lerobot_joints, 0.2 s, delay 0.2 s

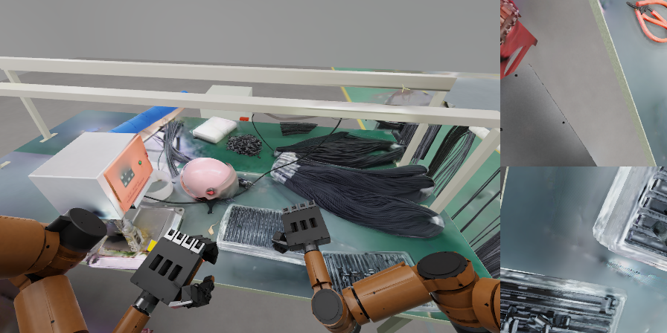R joints 132 -93 -10 58 -38 -96 -74, 562 -158 81, 12 -6 -99, -84 52 -14, 41, tips -97 -76 147, -98 -118 150, -74 -135 149, -37 -90 42, -19 -109 35. L joints -123 -91 20 99 73 -111 85, 397 115 159, 17 -37 -92, 98 17 11, 41, tips -94 77 146, -98 118 149, -73 135 148, -37 90 43, -18 109 35. Torso joints 583. Base. Head 0 39. Camera 95 -1 787, 78 0 -63, 0 -100 0
{"right_j1.pos": 132.1, "right_j2.pos": -92.9, "right_j3.pos": -9.6, "right_j4.pos": 58.3, "right_j5.pos": -38.0, "right_j6.pos": -95.7, "right_j7.pos": -73.9, "right_grip.pos": 28, "right_thumb_x.pos": -97.2, "right_thumb_y.pos": -76.2, "right_thumb_z.pos": 146.8, "right_index_x.pos": -98.5, "right_index_y.pos": -117.9, "right_index_z.pos": 149.8, "right_middle_x.pos": -74.1, "right_middle_y.pos": -135.4, "right_middle_z.pos": 148.9, "right_ring_x.pos": -37.4, "right_ring_y.pos": -90.4, "right_ring_z.pos": 41.8, "right_little_x.pos": -18.5, "right_little_y.pos": -108.9, "right_little_z.pos": 35.3, "left_j1.pos": -123.1, "left_j2.pos": -90.9, "left_j3.pos": 19.7, "left_j4.pos": 98.6, "left_j5.pos": 72.6, "left_j6.pos": -111.0, "left_j7.pos": 85.0, "left_grip.pos": 27, "left_thumb_x.pos": -94.4, "left_thumb_y.pos": 76.5, "left_thumb_z.pos": 146.4, "left_index_x.pos": -98.3, "left_index_y.pos": 118.0, "left_index_z.pos": 148.8, "left_middle_x.pos": -73.3, "left_middle_y.pos": 134.8, "left_middle_z.pos": 148.0, "left_ring_x.pos": -36.6, "left_ring_y.pos": 90.3, "left_ring_z.pos": 43.0, "left_little_x.pos": -18.5, "left_little_y.pos": 109.2, "left_little_z.pos": 34.6, "t1.pos": 583.0, "forward.pos": 0.0, "left.pos": 0.0, "turn_left.pos": 0.0, "pan.pos": 0.0, "tilt.pos": 39.2}

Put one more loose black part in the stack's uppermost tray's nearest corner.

{"right_j1.pos": 135.4, "right_j2.pos": -89.2, "right_j3.pos": -4.5, "right_j4.pos": 73.3, "right_j5.pos": -39.1, "right_j6.pos": -100.7, "right_j7.pos": -85.3, "right_grip.pos": 27, "right_thumb_x.pos": -97.3, "right_thumb_y.pos": -76.2, "right_thumb_z.pos": 146.8, "right_index_x.pos": -98.4, "right_index_y.pos": -117.7, "right_index_z.pos": 149.8, "right_middle_x.pos": -74.2, "right_middle_y.pos": -135.6, "right_middle_z.pos": 148.9, "right_ring_x.pos": -37.6, "right_ring_y.pos": -90.6, "right_ring_z.pos": 41.8, "right_little_x.pos": -18.7, "right_little_y.pos": -109.0, "right_little_z.pos": 35.0, "left_j1.pos": -123.1, "left_j2.pos": -90.9, "left_j3.pos": 19.7, "left_j4.pos": 98.6, "left_j5.pos": 72.6, "left_j6.pos": -111.0, "left_j7.pos": 85.0, "left_grip.pos": 26, "left_thumb_x.pos": -94.6, "left_thumb_y.pos": 76.5, "left_thumb_z.pos": 146.4, "left_index_x.pos": -98.5, "left_index_y.pos": 118.2, "left_index_z.pos": 148.7, "left_middle_x.pos": -73.3, "left_middle_y.pos": 134.7, "left_middle_z.pos": 148.0, "left_ring_x.pos": -36.7, "left_ring_y.pos": 90.5, "left_ring_z.pos": 43.3, "left_little_x.pos": -18.4, "left_little_y.pos": 109.2, "left_little_z.pos": 34.9, "t1.pos": 583.1, "forward.pos": 0.0, "left.pos": -0.1, "turn_left.pos": 0.0, "pan.pos": 0.0, "tilt.pos": 39.2}
